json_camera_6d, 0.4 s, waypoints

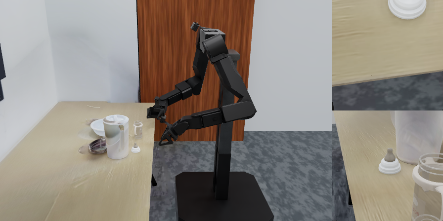R -84 43 2053, -30 37 -88, -95 -10 28, 66. L -23 165 1770, -74 59 33, 14 -34 93, 69. Base. Camera 846, 0 -94 -34
{"right": {"position": [-0.084, 0.043, 2.053], "rotation": [-0.014, -0.924, -0.383, -0.954, -0.102, 0.280], "gripper": 0.066}, "left": {"position": [-0.023, 0.165, 1.770], "rotation": [-0.662, -0.731, -0.166, 0.141, -0.338, 0.930], "gripper": 0.069}, "base": [0.000, 0.000, 0.000]}

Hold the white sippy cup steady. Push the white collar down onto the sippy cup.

{"right": {"position": [-0.084, 0.043, 2.053], "rotation": [-0.014, -0.924, -0.383, -0.954, -0.102, 0.281], "gripper": 0.067}, "left": {"position": [-0.023, 0.165, 1.770], "rotation": [-0.662, -0.731, -0.165, 0.141, -0.338, 0.931], "gripper": 0.071}, "base": [0.018, -0.008, -0.008]}
